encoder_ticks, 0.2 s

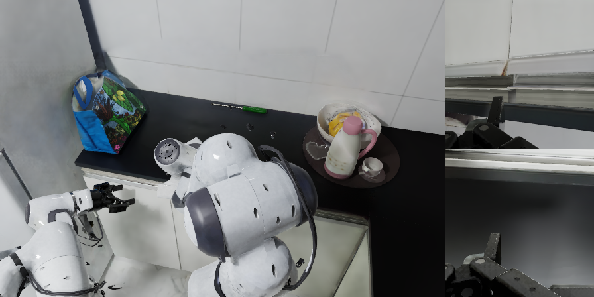R joints 18 -19 5 -159 -52 162 73, 430 -34 107, 53 -5 -85, 9 100 -1, 88. L joints -61 -80 127 -159 57 173 60, 429 207 -26, 59 -68 -43, 72 68 -9, 87. Camera -384 -193 1058, 70 5 -71, 6 -100 0
2254,1829,2105,238,1459,3894,2881,88,1353,1139,3491,244,2693,4015,2726,87

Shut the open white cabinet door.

done
